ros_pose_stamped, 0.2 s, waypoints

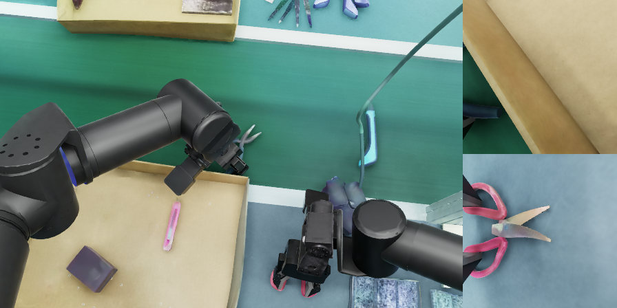R 191 -114 14, -42 6 -91, -13 -99 0, 50. L 465 54 -8, 19 -14 -97, 62 78 1, 81. Camera 155 11 860, 34 4 -94, 11 -99 0
right_pose: {position: {x: 0.1914, y: -0.1142, z: 0.0145}, orientation: {x: -0.974, y: 0.065, z: 0.216, w: 0.015}}
right_gripper: {position: 0.0499}
left_pose: {position: {x: 0.4654, y: 0.0537, z: -0.0075}, orientation: {x: 0.327, y: 0.937, z: -0.035, w: 0.115}}
left_gripper: {position: 0.0815}

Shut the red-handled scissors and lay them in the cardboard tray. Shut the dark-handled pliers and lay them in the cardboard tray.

right_pose: {position: {x: 0.1932, y: -0.1151, z: 0.0175}, orientation: {x: -0.974, y: 0.064, z: 0.216, w: 0.014}}
right_gripper: {position: 0.0205}
left_pose: {position: {x: 0.4634, y: 0.0539, z: -0.0004}, orientation: {x: 0.327, y: 0.937, z: -0.039, w: 0.115}}
left_gripper: {position: 0.0496}
